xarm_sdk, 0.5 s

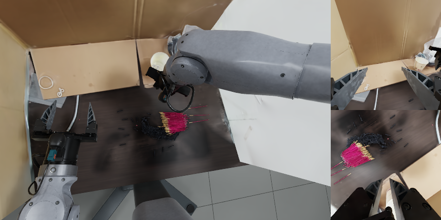R 397 -54 120, -4 14 -99, 50 86 10, 14. L 351 202 196, 95 -13 -29, -14 -99 -1, 83. Camera 271 68 713, 9 -22 -97, -10 -97 21
right.set_servo_cartesian([397.4, -54.4, 120.1, 174.3, -6.1, 150.4])
right.set_gripper_position(145)
left.set_servo_cartesian([350.7, 201.7, 196.4, -178.6, -73.4, -9.2])
left.set_gripper_position(850)

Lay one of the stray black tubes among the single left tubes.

right.set_servo_cartesian([338.2, -48.4, 101.9, 176.9, -10.4, 157.9])
right.set_gripper_position(143)
